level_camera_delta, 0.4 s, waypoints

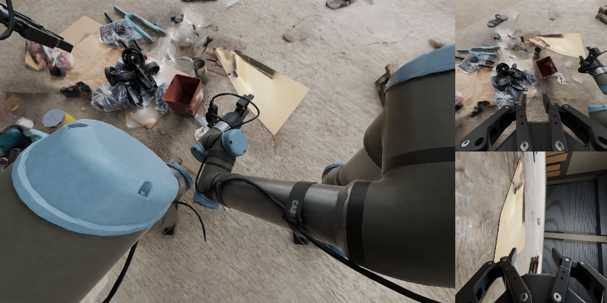R 74 594 401, 55 26 79, 15 -97 21, 80. L -437 311 401, 26 91 33, 78 0 -62, 40. Camera 749, -2 95 31, 100 3 0

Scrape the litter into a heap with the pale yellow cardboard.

R498490498500499500499 L500500500500500500501
